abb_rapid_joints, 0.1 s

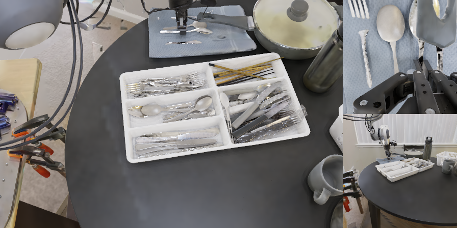R joints 15 65 30 -77 -43 135 -116, 587 439 39, 8 0 -100, -7 -100 -1, 8. Camera 517 -243 766, 1 45 -89, 100 -6 -2
MoveAbsJ [14.6,65.3,29.9,-77.3,-42.7,134.5,-115.9], vmax, fine, tool0;
g_MoveTo 8.1;

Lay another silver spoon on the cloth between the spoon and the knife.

MoveAbsJ [15.3,65.4,29.9,-76.4,-42.4,133.9,-116.7], vmax, fine, tool0;
g_MoveTo 0.0;
